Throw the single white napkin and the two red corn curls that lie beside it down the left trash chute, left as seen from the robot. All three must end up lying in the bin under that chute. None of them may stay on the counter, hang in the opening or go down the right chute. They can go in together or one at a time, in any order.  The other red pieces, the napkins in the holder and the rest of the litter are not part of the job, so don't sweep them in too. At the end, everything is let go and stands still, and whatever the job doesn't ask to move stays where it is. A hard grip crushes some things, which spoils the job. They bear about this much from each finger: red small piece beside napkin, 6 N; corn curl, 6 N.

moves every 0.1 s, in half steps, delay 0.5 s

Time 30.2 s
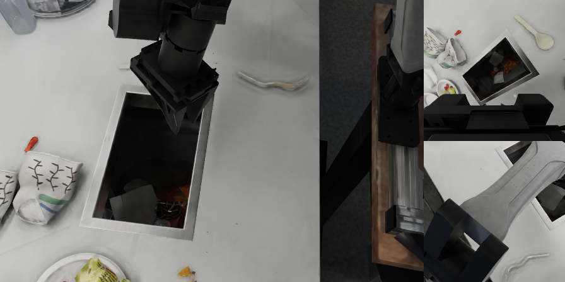C562 R487638327470595492569527567034

hold
hold
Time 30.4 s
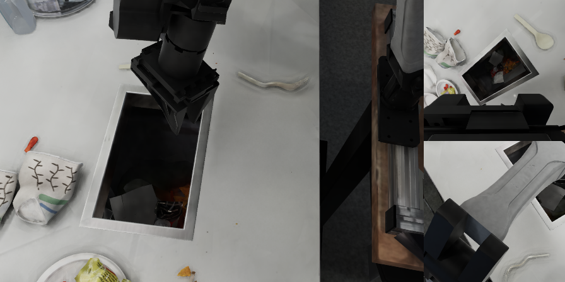C562 R487638327470595492569527567034

hold
hold
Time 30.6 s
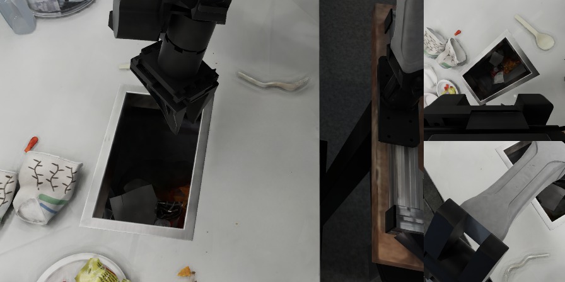C562 R487638327470595492569528567034

hold
hold
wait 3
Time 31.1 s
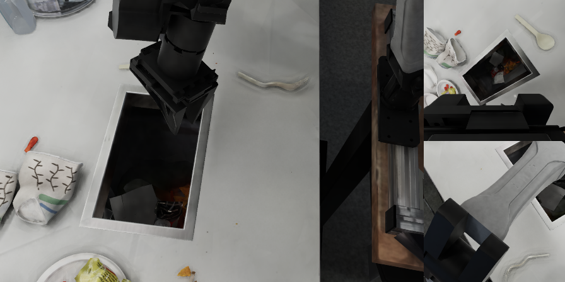C562 R487639327470595492569527567034

hold
hold
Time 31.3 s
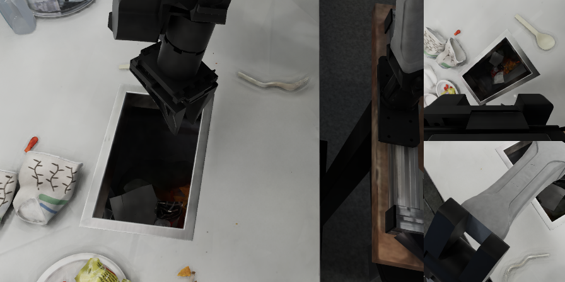C562 R487639327470595492569527567034

hold
hold
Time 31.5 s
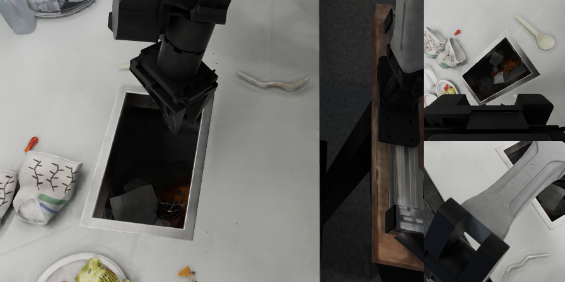C562 R487639327470595492569527567034

done
